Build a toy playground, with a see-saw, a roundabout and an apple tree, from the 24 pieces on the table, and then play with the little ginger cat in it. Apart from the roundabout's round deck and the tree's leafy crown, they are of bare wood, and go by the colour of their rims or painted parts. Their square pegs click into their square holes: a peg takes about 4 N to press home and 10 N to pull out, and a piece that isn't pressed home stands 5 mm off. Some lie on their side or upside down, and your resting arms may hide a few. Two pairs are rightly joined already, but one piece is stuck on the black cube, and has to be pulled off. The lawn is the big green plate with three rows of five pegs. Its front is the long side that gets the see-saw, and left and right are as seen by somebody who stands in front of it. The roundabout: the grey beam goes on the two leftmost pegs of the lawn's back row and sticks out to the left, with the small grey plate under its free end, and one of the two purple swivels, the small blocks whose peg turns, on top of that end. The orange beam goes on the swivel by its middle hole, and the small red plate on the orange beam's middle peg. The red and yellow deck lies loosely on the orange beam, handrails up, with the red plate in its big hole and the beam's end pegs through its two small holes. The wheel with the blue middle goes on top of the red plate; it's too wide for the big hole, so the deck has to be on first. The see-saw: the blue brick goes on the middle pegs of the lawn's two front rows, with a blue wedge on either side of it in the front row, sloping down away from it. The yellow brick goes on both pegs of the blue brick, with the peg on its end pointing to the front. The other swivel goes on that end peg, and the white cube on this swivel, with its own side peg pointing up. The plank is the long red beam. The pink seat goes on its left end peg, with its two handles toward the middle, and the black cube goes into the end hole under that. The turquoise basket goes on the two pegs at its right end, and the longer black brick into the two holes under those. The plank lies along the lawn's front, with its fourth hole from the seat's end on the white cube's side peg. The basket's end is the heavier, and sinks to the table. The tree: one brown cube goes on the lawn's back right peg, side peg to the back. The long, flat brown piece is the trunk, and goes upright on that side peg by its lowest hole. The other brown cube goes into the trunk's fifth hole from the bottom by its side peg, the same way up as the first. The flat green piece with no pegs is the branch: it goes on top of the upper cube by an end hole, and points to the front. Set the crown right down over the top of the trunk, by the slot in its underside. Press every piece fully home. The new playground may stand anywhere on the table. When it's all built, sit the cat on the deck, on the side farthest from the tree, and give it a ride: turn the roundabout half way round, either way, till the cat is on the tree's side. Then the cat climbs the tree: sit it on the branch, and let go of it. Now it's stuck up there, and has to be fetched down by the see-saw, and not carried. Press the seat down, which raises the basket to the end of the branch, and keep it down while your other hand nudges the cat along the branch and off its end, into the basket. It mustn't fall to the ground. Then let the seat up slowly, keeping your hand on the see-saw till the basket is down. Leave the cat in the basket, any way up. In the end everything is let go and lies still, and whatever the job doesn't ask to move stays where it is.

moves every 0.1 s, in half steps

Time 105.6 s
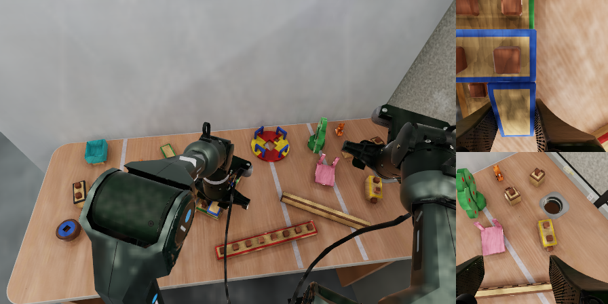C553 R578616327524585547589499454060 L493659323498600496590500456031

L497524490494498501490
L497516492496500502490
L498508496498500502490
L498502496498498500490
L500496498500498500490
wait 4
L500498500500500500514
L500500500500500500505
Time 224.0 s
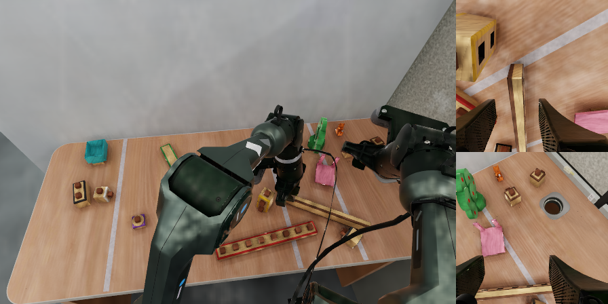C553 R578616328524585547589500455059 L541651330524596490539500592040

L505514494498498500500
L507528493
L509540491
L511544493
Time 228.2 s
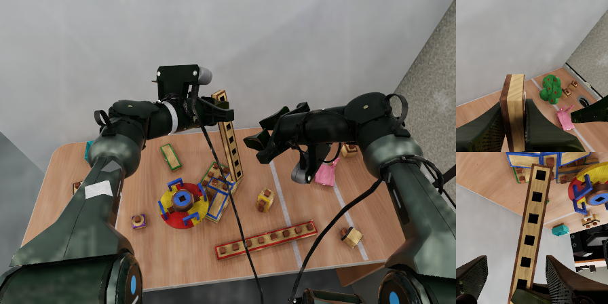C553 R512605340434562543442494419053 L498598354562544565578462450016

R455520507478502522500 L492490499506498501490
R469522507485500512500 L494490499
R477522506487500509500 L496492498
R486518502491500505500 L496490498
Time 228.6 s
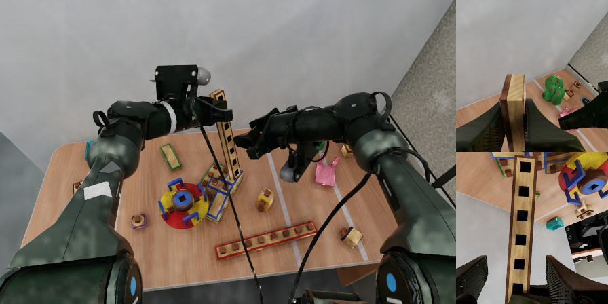C553 R507606341430560539443486419053 L497598355562543566579463450016

R490514499492500503500 L498492498
R492512497494500503500 L498496498
R492512495494500503500
R492514495494500503500
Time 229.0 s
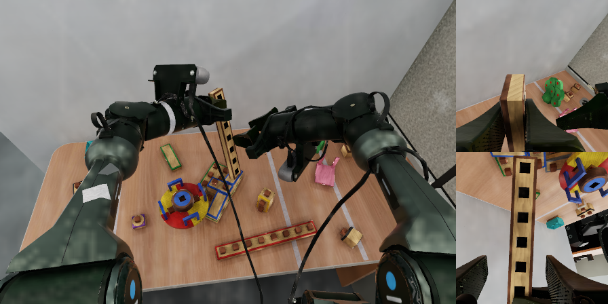C553 R507606342430559540442486420053 L497597354561542567579463451016

R492514495492500503500
R494512495494500501500
R496510496
R498506498
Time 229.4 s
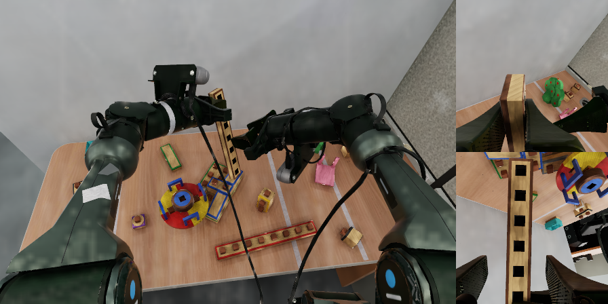C553 R506608341429560538443483420053 L497597354561542567579463451016

hold
hold
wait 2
R491506505
R483514510498500502500
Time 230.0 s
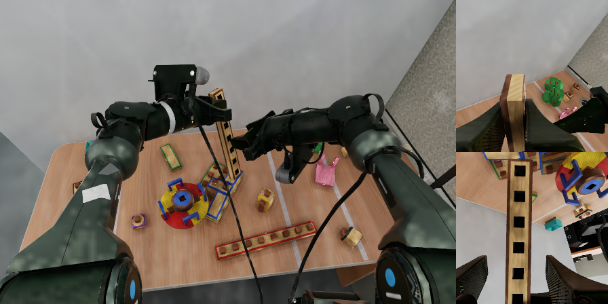C553 R505608341429560538443483420053 L497597354562542566579463451016

R476520516
R474522517
R474522517
R472522517
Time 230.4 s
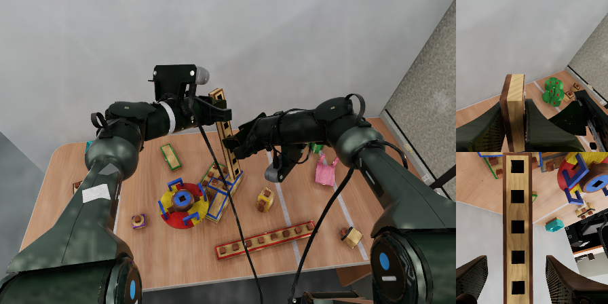C553 R501612344429560537442481421053 L497597354562542566579463451016

R474520515502498500500
R477518512
R485512508
R489508505
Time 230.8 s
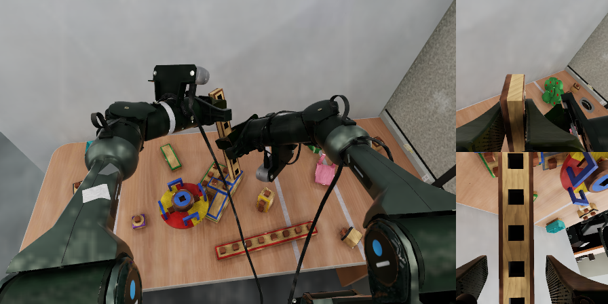C553 R498615346429560537442480421053 L497597354562542566579463451016

R496504504504500500460
R498502502502498500460
R500500502502498500462
R500498500502498500470
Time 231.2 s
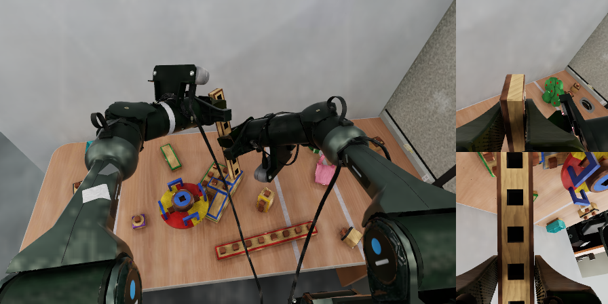C553 R497616346429559538442480421031 L497597354561542566579463451016

R500498500502498500470
R500498500502498500470
R498498500
hold
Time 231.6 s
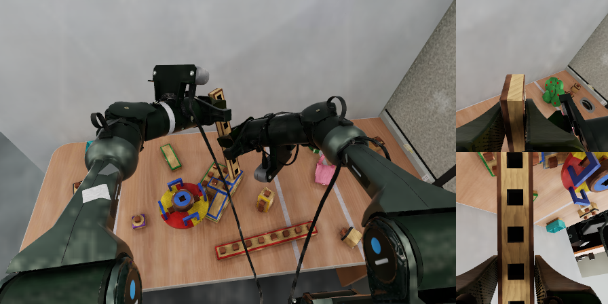C553 R497616346429559538442480421031 L497597354561542567579464451016

L502500500500500498520
L502500500500500498520
L502500500500500500515
hold
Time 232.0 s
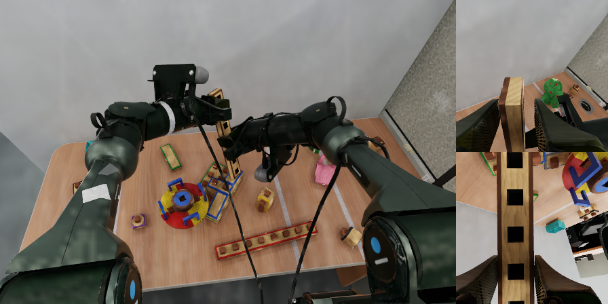C553 R497616346429559538443482420031 L497597354562542567579463451032

hold
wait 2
L487496489
L476490477
L454494461491494505500
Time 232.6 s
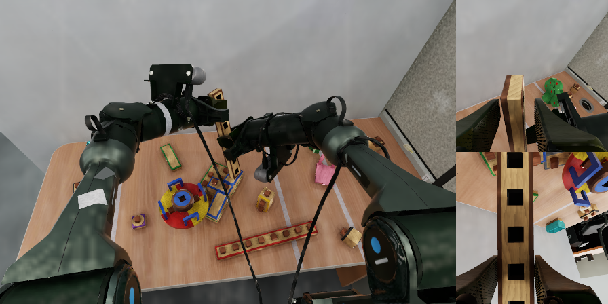C553 R497616346429559538443482420031 L495595352561542567579464451032

L437502447483490508500
L408534440464474516528
L384562437447460524528
L364574435443444528516
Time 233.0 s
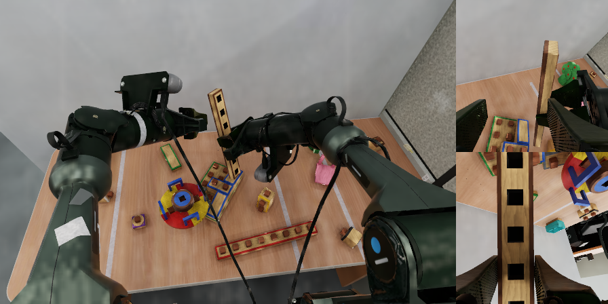C553 R497616346428559537443481420031 L480600343546560565588464470057

L352572434446436530500
R502498498507494495490 L349562431456430531500
R504496498511490489490 L347560431462428532500
R508492497522480480490 L358552434470434531500
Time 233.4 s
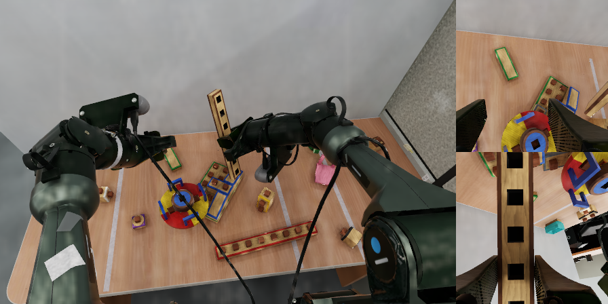C553 R497616346429560537444483419031 L457611331511581557597478512058

R513488495533472473490 L368542437477438530500
R521480494547460461490 L391526446485448527500
R527476493555452454490 L406516454491456523500
R533474496558448446490 L429508466496468518500
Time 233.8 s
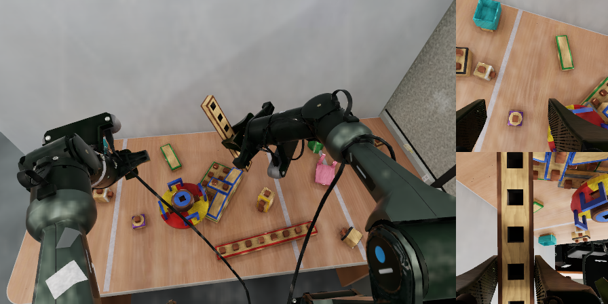C553 R500614345433565536462512408031 L440616322485587547592494539058

R537476496558446444490 L445504474498476516500
R540474498559446442490 L462500484501484512500
R544474499559446442490 L471498491501488508500
R550470501557446440490 L480496498501492506500
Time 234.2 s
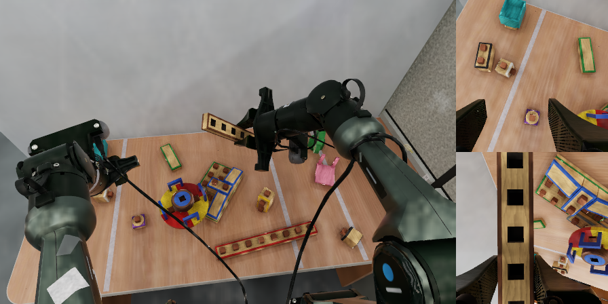C553 R505611344442572538498545411031 L435616318477587544588499547058

R554468504555446438490 L486496500502496504500
R560464505551446435490 L490496503
R564460507550448433490 L492496503
R569460510546448431490 L491496505
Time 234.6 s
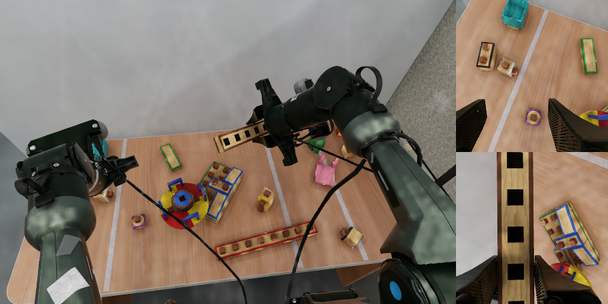C553 R514606344455579541540559430031 L435616318476587544588500548058

R571462510544448428490 L491496505
R551472508532464449490 L494496503
R531480507519480470490 L496498504
R515486508511492487490 L496500502
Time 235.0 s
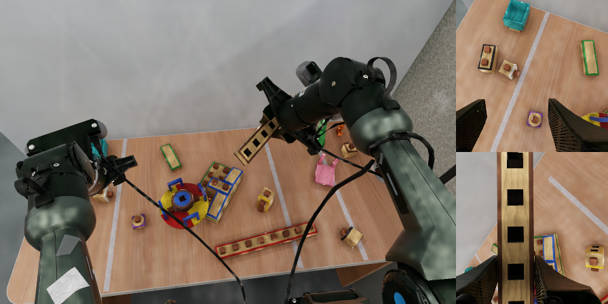C553 R521603344467583545565555447031 L434616318475586545588500548058

R509488507509496493490 L498500502
R507488507507496495490
R507488507507498495490
R505490507507498495490
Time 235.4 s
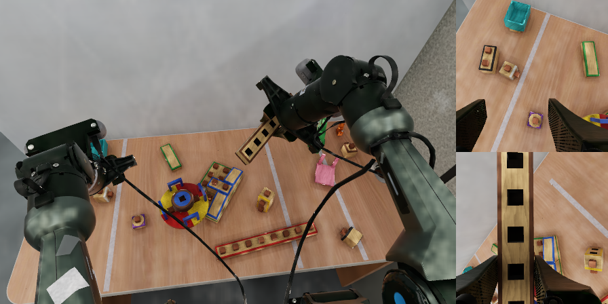C553 R521603344467583545566554448031 L434616319475586545588500548058

R504494504
R502496504
R500496504
R500496504
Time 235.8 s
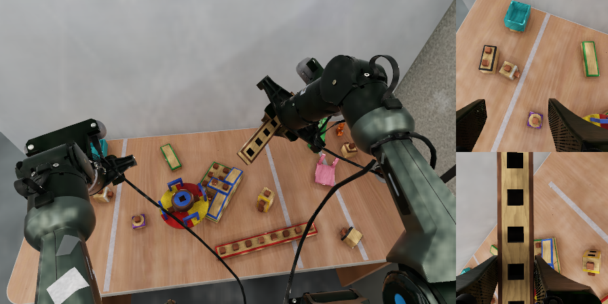C553 R522602344468583546567554449031 L434616319475586545588500548058

R500496504
hold
hold
hold
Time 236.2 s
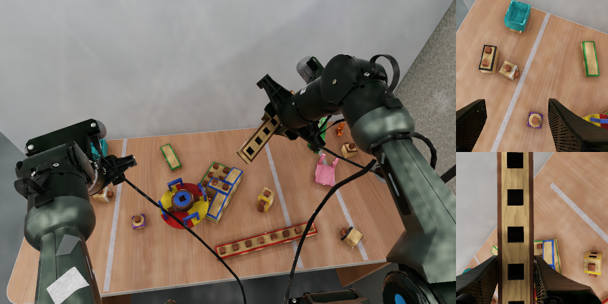C553 R522602345468583547567554450031 L434616319475586545588500548058

R524496503508484479490
R546492507519468456490
R565502511521456436490
R573516512518452428490
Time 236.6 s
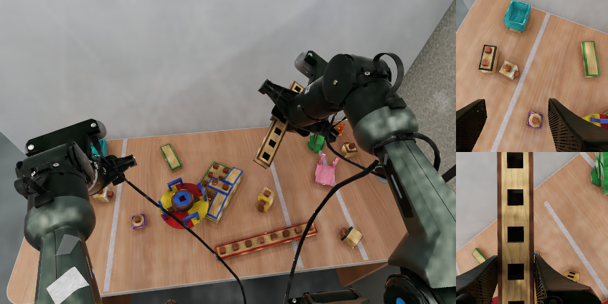C553 R528601346479584550585540467031 L434616319475586545588500548058

R567562515503458432490
R559604516491464439490
R537648508477478457490
R520670498467488472490
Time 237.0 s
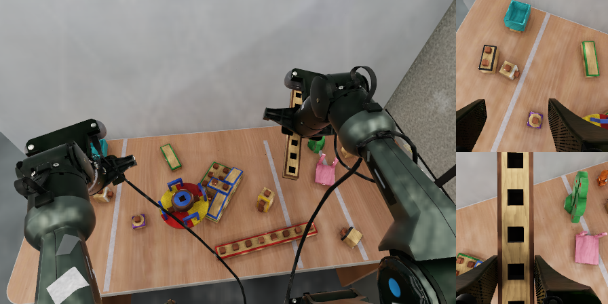C553 R537616348497589545598511484031 L434616319475586545588500548058

R510676483464494482490
R505674472465498486490
R505660472473500491490
R504646478481500494490
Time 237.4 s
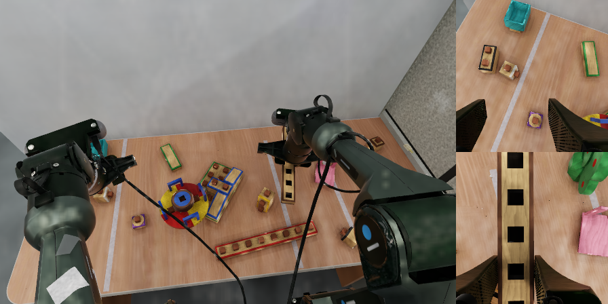C553 R538642345503595530599501487031 L434616319475586545588500548058

R505620490488502497490
R504604496492502499490
R502580498
R503564494
